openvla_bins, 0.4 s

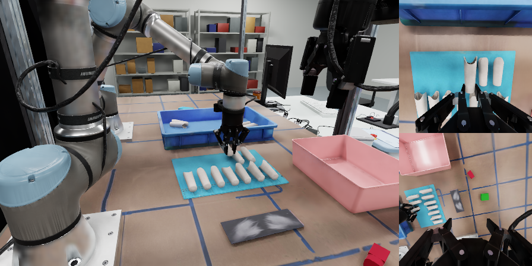R 203 -51 393, -8 92 37, 1 37 -93, 87. L 113 67 859, -2 91 41, 97 -8 24, 26. Camera 448, 1 -93 -37

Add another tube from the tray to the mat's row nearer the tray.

128 128 128 128 128 128 254 128 145 135 129 127 127 1
